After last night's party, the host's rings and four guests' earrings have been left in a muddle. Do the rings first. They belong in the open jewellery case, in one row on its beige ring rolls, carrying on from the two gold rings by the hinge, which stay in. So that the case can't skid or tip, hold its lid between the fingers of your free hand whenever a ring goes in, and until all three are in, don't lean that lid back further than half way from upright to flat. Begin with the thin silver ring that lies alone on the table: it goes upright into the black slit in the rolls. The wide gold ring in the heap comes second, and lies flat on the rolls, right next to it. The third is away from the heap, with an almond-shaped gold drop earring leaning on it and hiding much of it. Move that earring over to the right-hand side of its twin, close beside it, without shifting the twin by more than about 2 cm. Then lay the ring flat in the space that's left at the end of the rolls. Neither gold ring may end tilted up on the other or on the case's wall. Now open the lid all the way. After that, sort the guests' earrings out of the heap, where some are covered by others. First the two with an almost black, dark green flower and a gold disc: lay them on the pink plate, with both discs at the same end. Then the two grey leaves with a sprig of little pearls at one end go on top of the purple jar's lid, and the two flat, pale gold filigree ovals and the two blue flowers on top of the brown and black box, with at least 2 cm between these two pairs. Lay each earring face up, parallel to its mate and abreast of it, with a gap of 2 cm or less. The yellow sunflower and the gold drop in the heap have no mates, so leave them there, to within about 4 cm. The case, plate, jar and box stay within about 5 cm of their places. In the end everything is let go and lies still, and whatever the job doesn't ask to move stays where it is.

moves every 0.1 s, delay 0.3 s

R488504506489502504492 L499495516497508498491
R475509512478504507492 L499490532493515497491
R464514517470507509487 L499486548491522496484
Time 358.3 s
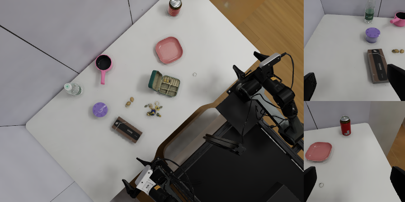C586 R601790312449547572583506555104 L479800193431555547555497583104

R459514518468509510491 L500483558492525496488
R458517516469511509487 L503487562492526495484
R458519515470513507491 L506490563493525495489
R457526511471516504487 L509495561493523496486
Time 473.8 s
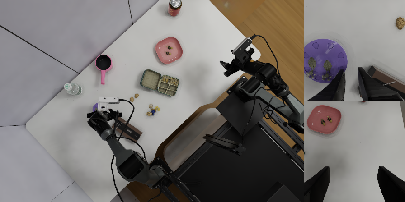C586 R586804318455578545572501569068 L457841251503599512598495521020

L550499483498448498500
L546498497497446497508
L543497508497444496508
L540496518496445497510
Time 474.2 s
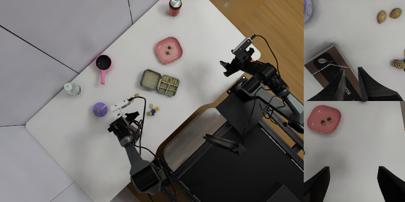C586 R586804318455578545572501569068 L476841244500600508572495569022

L538496523495445497506
L534503521495452498507
L530510517495458499505
L524521509496474501500
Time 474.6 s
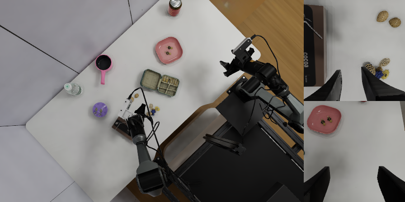C586 R586804318455578545572501569068 L489841250501600505526495597032

L519528505498487501500
L511525504500496502500
L507521502
L503511501
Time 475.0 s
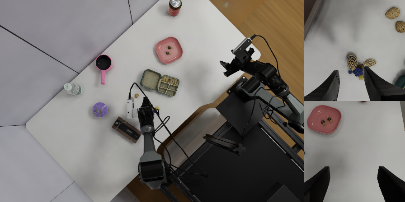C586 R586804318455578545572501569068 L498847254502600500489500599037

L500505500
hold
hold
hold
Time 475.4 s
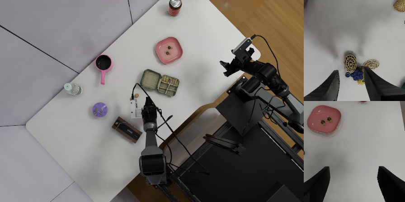C586 R586804318455578545572501569068 L500851254501600501488500599037

L497504499499496501500
L496508498499491501500
L497511498500492501500
L497513498500495501500
